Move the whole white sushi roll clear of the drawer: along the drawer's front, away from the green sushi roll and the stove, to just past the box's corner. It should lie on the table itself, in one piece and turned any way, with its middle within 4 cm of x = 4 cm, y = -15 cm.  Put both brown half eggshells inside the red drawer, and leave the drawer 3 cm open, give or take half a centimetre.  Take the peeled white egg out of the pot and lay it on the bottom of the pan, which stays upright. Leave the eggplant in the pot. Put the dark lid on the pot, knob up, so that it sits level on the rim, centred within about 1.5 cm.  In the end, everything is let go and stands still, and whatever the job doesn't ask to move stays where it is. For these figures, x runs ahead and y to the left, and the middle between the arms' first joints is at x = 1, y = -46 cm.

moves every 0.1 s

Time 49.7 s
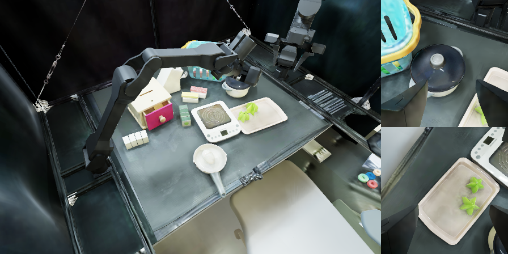C551 R584614410479588456410500544066 L549627424542562566585498447044

hold
hold
hold
hold
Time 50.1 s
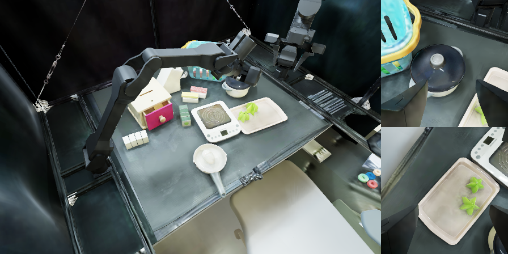C551 R584614410479588456410500544066 L549627424542562566585498447044

hold
hold
hold
hold
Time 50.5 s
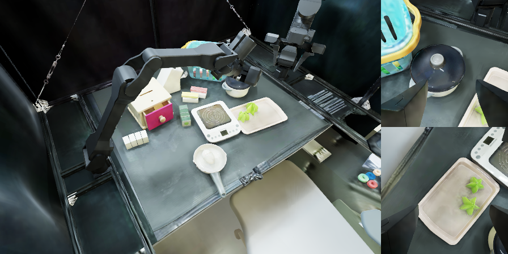C551 R584614410479588456410500544066 L549627424542562566585498447044

done
